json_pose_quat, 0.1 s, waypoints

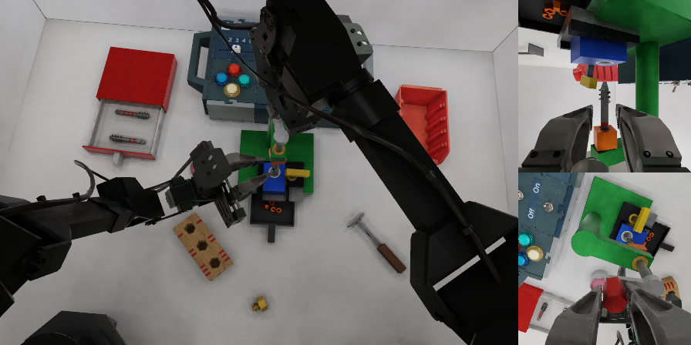R 414 4 270, 0 0 -100, -91 -41 0, 20. L 361 18 121, 48 -81 -33, 86 51 0, 26. Camera 154 16 774, 29 1 -96, 9 -100 1
{"right": {"position": [0.414, 0.004, 0.270], "rotation": [0.001, -0.841, 0.541, -0.001], "gripper": 0.020}, "left": {"position": [0.361, 0.018, 0.121], "rotation": [0.502, 0.405, 0.708, -0.287], "gripper": 0.026}}

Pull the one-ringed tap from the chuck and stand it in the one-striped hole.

{"right": {"position": [0.412, 0.012, 0.270], "rotation": [0.000, -0.843, 0.538, -0.002], "gripper": 0.000}, "left": {"position": [0.367, 0.006, 0.123], "rotation": [0.504, 0.406, 0.705, -0.289], "gripper": 0.027}}
